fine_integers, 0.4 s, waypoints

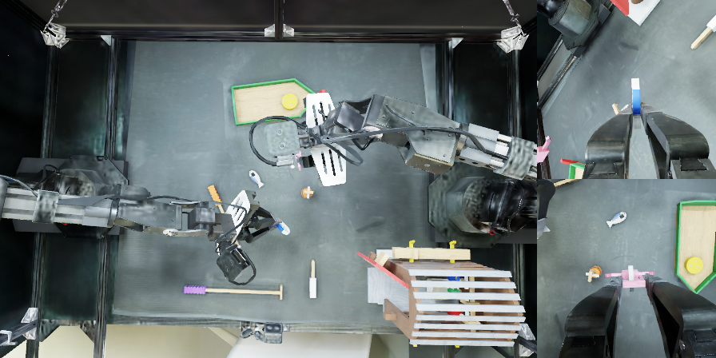R 92 -43 233, -7 42 -91, 98 18 0, 20. L -47 -2 155, -8 -84 -54, -68 44 -59, 6. Camera -6 -1 870, 7 2 -100, 2 -100 -2
9207,-4260,23305,-17806,-21353,-3983,2022,-4651,-221,15469,8431,-22910,12032,633

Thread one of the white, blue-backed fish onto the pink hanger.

9213,-4259,23293,-17807,-21355,-3984,44,-4361,-578,15913,8595,-22685,12199,0
